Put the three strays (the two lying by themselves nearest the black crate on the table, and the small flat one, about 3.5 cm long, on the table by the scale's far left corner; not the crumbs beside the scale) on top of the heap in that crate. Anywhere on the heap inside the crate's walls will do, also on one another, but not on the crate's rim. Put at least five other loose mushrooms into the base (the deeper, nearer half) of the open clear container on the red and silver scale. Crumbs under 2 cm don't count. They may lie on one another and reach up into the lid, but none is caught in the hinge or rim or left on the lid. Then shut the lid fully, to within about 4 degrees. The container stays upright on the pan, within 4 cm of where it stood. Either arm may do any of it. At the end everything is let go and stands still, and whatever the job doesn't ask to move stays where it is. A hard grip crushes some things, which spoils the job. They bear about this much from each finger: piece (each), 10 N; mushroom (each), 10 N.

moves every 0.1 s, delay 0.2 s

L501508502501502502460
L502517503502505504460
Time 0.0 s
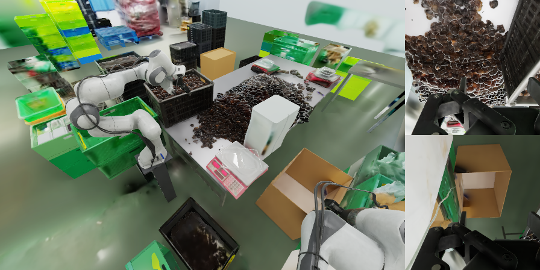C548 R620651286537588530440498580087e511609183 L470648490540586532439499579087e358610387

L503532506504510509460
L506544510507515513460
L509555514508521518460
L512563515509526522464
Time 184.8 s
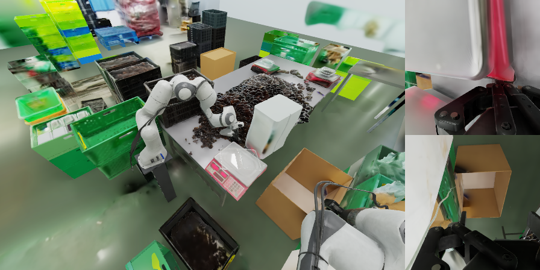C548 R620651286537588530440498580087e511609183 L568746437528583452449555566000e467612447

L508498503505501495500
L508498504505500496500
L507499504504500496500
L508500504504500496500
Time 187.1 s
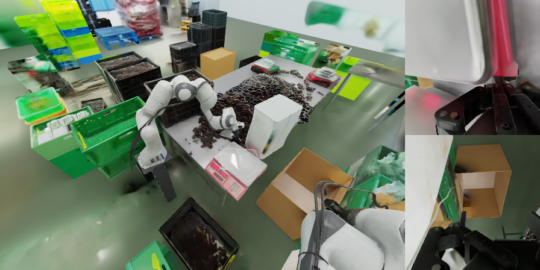C548 R620651286537588530440498580087e511609183 L571747438532585458453553571000e468613446

hold
hold
hold
hold
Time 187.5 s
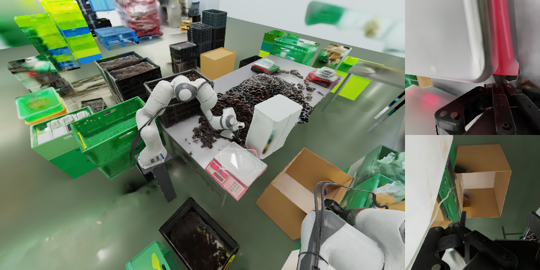C548 R620651286537588530440498580087e511609183 L571747438532585458454553571000e469613446

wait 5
L496500500
L494500500
L492500500500500502500
L490500500
L488500500500499505500
L485500501499498507500
L483500501499498510500
L481500501499498512500
L481500502499498511500
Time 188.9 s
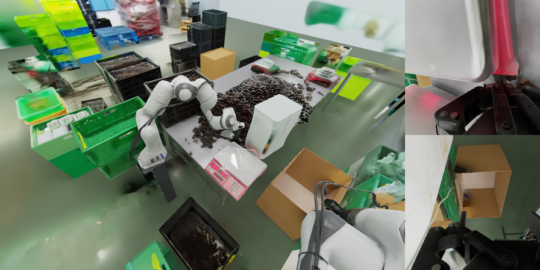C548 R620651286537588530440498580087e511609183 L571747438532585458452553570000e469613446

L482500504500497510500
L482500506500497509500
L481499507500497509500
L480500508501497510500
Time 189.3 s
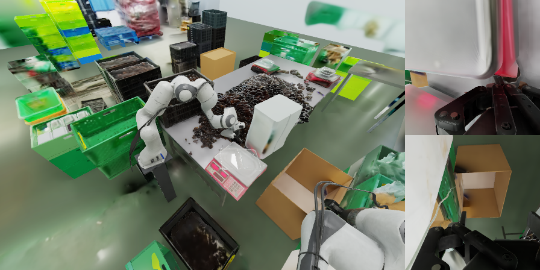C548 R620651286537588530440498580087e511609183 L570747438528586457447551568000e469613445

L480500510501496510500
L481500510501497508500
L481500510501498507500
L482500510501499506500
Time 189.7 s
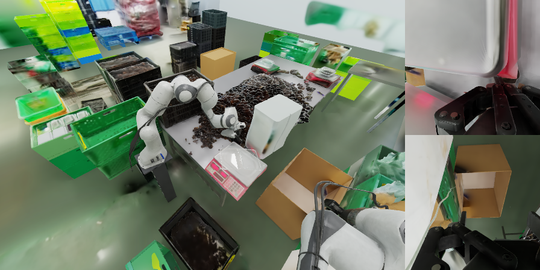C548 R620651286537588530440498580087e511609183 L569747438526587458443549566000e469613444

L482500510502500506500
L482500510502500506500
L482500510502500505500
L482500510501500505500
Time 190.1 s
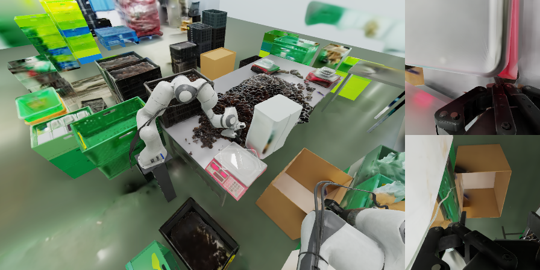C548 R620651286537588530440498580087e511609183 L569747438525587458442549565000e469613443

L482500510501500505500
L486500507502501503500
L488500505502502501500
L489500505502503501500
L491499503502504499500
L493499502502505497500
L493499502502504497500
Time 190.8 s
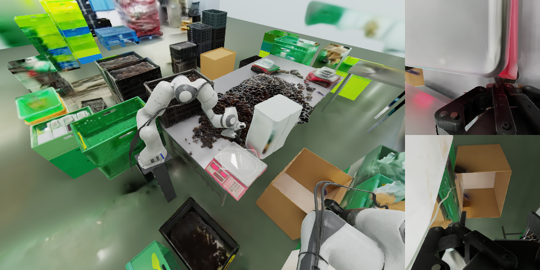C548 R620651286537588530440498580087e511609183 L569747438525587458442548566000e469613443

L493499502501502498500
L492499503
L491499503
L490499503
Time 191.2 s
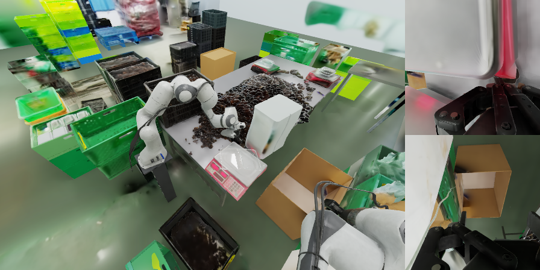C548 R620651286537588530440498580087e511609183 L569747438526587457446550568000e469613444

L488499504500500502500
L488499504
L488499504
L488499504
